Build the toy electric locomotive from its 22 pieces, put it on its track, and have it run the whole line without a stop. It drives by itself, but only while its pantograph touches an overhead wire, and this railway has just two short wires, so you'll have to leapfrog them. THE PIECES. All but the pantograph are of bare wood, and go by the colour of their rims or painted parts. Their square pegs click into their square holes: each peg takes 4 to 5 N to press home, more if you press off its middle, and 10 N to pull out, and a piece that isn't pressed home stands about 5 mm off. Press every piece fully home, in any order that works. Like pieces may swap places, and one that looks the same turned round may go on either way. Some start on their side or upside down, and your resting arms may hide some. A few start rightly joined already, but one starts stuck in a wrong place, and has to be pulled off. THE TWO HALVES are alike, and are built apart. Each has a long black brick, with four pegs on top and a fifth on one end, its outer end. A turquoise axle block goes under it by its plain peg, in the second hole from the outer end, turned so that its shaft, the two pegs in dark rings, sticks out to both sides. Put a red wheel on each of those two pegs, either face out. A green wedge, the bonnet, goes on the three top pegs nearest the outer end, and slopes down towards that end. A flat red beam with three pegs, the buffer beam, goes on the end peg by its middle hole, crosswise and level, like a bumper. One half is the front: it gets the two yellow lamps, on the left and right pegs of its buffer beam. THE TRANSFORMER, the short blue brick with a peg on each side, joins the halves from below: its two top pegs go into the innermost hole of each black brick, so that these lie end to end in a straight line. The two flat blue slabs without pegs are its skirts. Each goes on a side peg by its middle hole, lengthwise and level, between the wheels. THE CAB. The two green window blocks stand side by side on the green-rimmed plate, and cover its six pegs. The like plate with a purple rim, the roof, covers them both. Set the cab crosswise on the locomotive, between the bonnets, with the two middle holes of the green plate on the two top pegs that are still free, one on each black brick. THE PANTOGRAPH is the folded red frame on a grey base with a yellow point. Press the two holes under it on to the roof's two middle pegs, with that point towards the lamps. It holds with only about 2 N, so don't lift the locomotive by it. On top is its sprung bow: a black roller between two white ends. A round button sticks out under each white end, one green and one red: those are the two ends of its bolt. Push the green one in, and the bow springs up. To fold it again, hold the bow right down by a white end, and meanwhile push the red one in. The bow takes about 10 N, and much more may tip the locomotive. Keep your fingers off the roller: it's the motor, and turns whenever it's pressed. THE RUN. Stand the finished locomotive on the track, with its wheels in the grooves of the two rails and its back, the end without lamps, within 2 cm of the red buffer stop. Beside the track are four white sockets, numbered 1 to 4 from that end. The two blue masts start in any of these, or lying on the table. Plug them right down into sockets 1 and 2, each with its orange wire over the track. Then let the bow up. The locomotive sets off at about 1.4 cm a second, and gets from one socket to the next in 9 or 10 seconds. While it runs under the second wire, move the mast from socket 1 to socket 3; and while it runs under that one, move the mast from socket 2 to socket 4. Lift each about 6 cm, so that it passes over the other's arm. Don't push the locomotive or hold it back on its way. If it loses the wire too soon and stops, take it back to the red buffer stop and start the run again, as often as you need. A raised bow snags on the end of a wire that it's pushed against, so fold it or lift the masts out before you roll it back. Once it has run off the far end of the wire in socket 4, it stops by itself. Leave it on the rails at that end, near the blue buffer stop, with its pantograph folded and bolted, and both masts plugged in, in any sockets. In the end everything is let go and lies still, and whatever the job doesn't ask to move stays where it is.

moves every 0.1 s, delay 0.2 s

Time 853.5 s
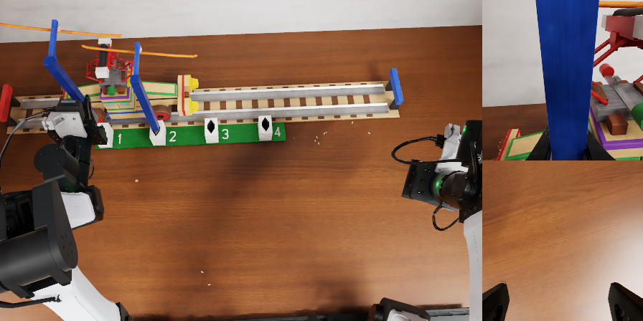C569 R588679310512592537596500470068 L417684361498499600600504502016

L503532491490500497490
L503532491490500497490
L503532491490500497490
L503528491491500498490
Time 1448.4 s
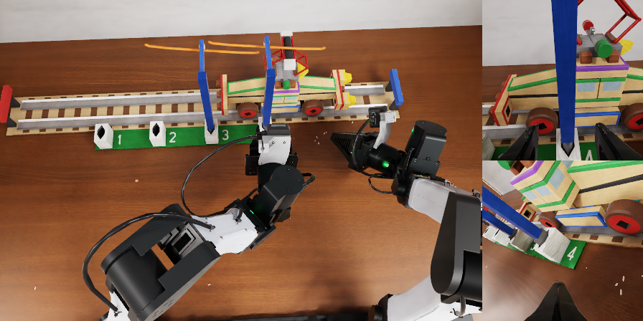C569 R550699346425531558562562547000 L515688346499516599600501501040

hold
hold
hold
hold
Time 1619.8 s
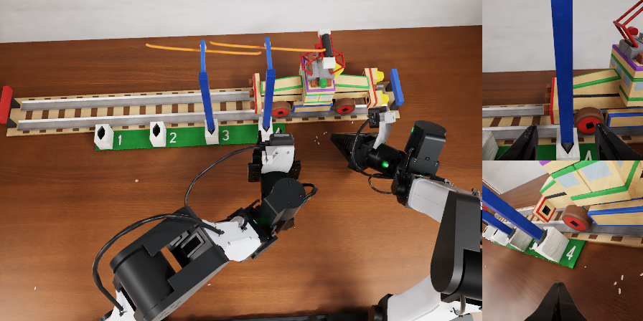C569 R550700346425532558562563547000 L516688342496510599600501504037

R508488516498504502500 L514491510501506499500
R512483522496506502500 L521486515502509499500
R515481525493508503500 L526482520503511498500
R520476530492511503500 L530482525504513499500
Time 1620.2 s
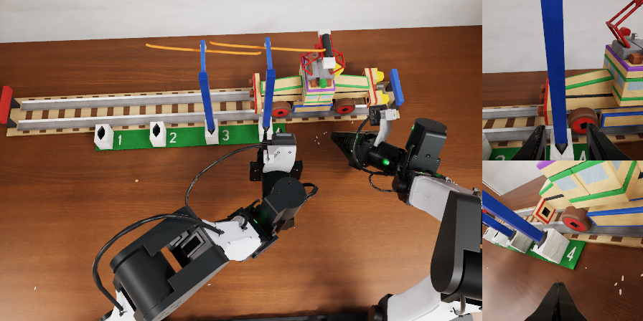C569 R551699347425533557562565544000 L518687343501510600600500499029

R522471534491512504500 L533484528505515500500
R519476527493510503500 L526488523504513501500
R519474526493511503500 L525493521504513501500
R521473525490512504500 L527495521506514500500
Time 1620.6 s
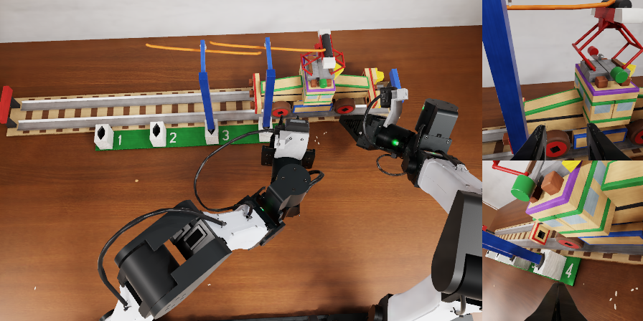C569 R555692354428535560562571533000 L527682348513506599599498487029

R522469527491513504500 L528497521507514500500
R524464527492514505500 L524501519506513501500
R524464524490515505500 L522502517506512502500
R523465522490514505500 L519500516506511501500
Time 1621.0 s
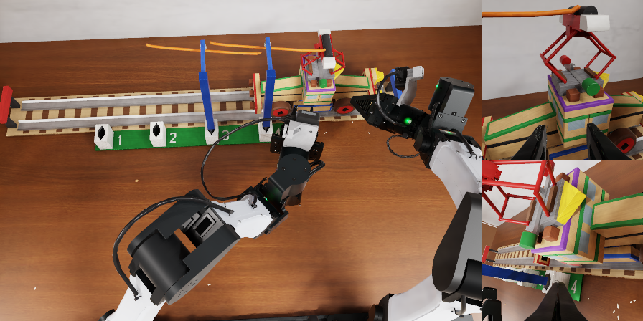C569 R560684361432539563562576519000 L534683353526501597597497474029

R521461522490515505500 L517499519506509501500
R520460521488516506500 L517498523505508501500
R516471517491513504500 L512496520504505501500
R507475519489512503500 L509494519503503501500
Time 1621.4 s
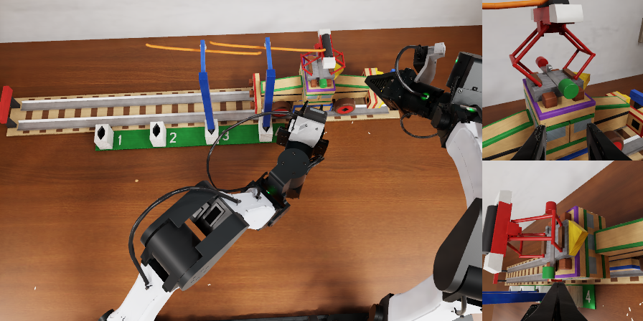C569 R565673366438543566558581502000 L540685357536498593593499464029

R499482518483512504500 L507495518
R486483520480513502500 L504495516
R473485520480512500500 L500497512
R466490515480511498500 L499498509
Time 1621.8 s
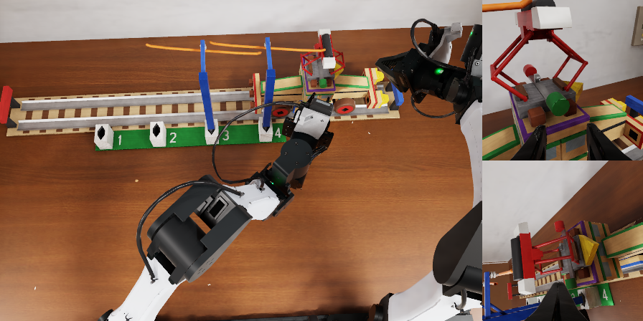C569 R567663369443551565553583482000 L543684361539496592592500461029

R467493512480512496500 L499498508
R472496507481512495500 L499498509
R477497505485512494500 L499497508
R488500505491510494500 L499497508
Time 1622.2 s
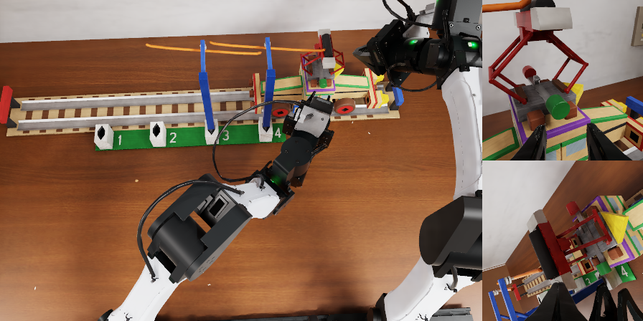C569 R554659370448566554552575459000 L543684362540496592592500460029

R491501504492509494500 L499497508
R492502502492508495500 L499498508
R492503503494506496500 L499497508
R494507504496505496500 L498498507
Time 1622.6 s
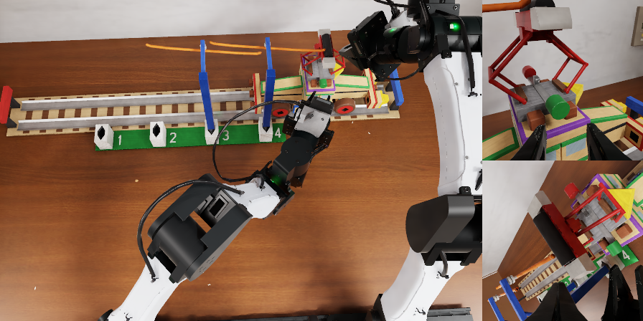C569 R547657369454574549552567447000 L543684362540496592592500460029

R497510504497504497500 L499499506
R497513503497503497500 L499499506
R497512503497502497500 L499499506
R497515503498502498500 L499499506
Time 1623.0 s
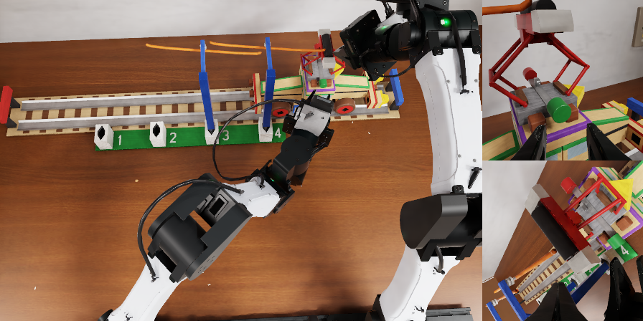C569 R545657369457577548551564443000 L543684363539496592592500461029

R498517503498502498500 L499498506
R499519500497502498500 L499499504
R499512499498501498500 L499499502
R499506499
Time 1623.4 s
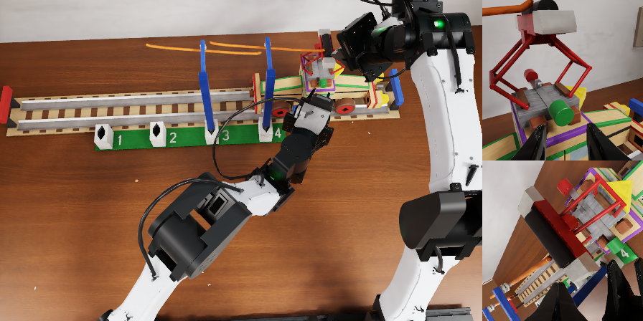C569 R545660370458578547551563442000 L543684364539495592592501461029

R498502499
R498502499
R498502499
hold
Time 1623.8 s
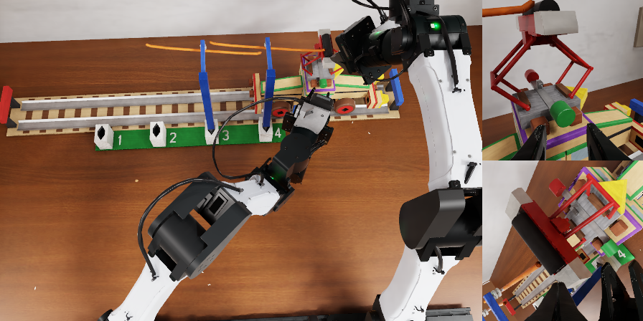C569 R545662370458578546551562441000 L543684364539495592592501461029

hold
hold
hold
hold
R500498499
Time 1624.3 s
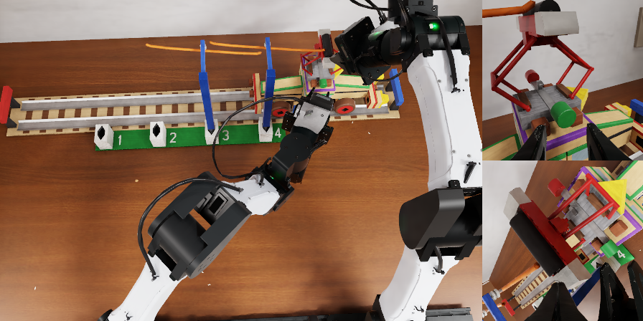C569 R545663370459579546551562441000 L543684364539495592592501461029

R501497499
R501496499
R501496499
R500496499
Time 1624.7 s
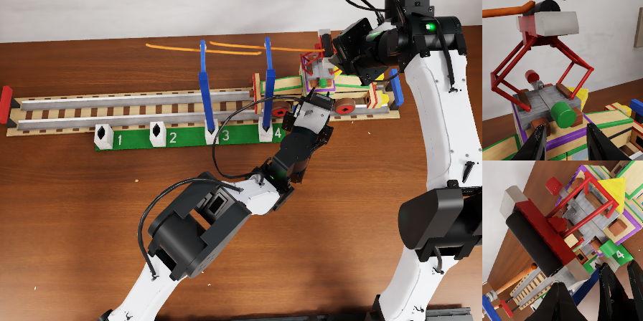C569 R544663369459579546552561440000 L543684364539495592592501461029

R500496499
R500496499
R500496499
R500496499
R500496499
R500496499
R500497499
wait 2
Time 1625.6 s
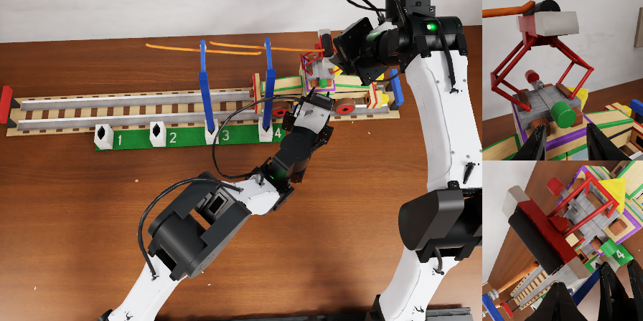C569 R544663369459579546552561440000 L543684364539495592592501461029

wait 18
R500501501 L501500502
R500502501 L501500505
R499502501 L501500507
R499503501 L501500507
